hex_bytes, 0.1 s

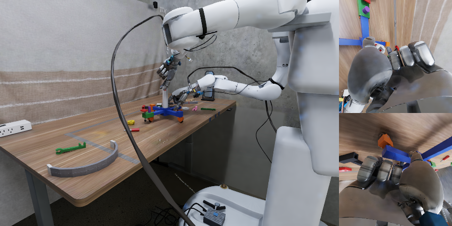R 19 281 1109, -31 89 -33, 73 0 -69, 24, tips -48 -146 233, -46 -178 233, -20 -142 134, 1 -143 131, 21 -149 123. L -42 143 1060, -59 78 -21, -33 0 94, 46, tips -70 138 220, -69 195 221, -32 149 122, -11 151 120, 9 157 112. Camera 329, 0 27 96, 100 0 0

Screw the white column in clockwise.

800800800800800800FFF8008008008008008008008008008008008008008008008147F580391D80B68E7E2800800800800800800800800800800800800800800800
